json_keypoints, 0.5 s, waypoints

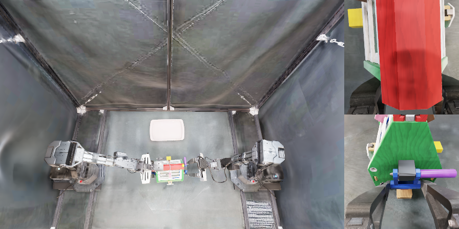R 15 -104 66, -6 90 -43, 100 7 1, 45. L 3 81 68, 2 -43 -90, -100 -7 0, 46. Camera -208 8 1243, 44 -2 -90, 0 -100 3
{"right": {"points": [22.5, -212.0, 117.6, -17.1, -106.0, 66.2, 47.5, -101.3, 66.7]}, "left": {"points": [0.0, 132.3, 176.3, -30.0, 78.9, 68.0, 35.8, 83.2, 67.7]}}

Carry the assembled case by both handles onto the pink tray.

{"right": {"points": [39.7, -213.2, 165.1, 22.4, -105.6, 113.7, 42.3, -104.2, 113.8]}, "left": {"points": [16.4, 135.8, 224.3, 9.4, 84.1, 115.8, 29.4, 85.4, 115.7]}}
